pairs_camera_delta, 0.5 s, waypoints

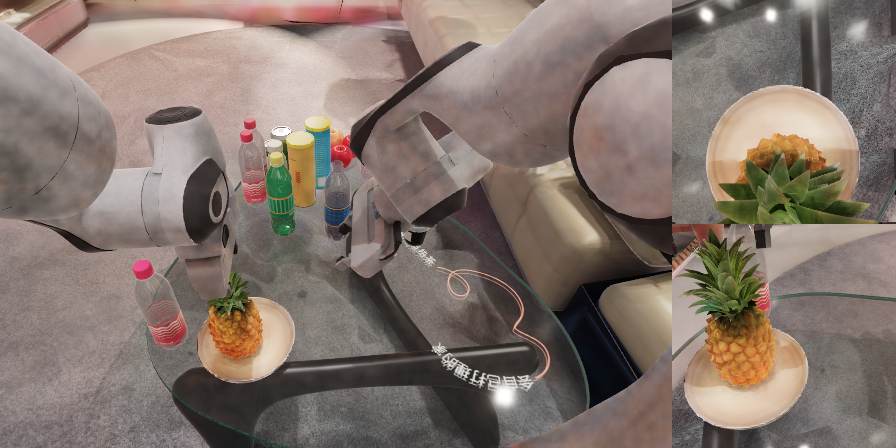R 14 37 765, -69 54 49, 5 -64 77, 78. L -180 72 722, 7 73 68, 6 67 -74, 77. Camera 760, 0 -75 -66

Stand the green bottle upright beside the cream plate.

R: position x=+59 y=-26 z=+57 rotation rx=-3.2 ry=+12.7 rz=+0.0 grip=-1 | L: position x=+1 y=-55 z=-15 rotation rx=-0.2 ry=-2.1 rz=-3.9 grip=+1
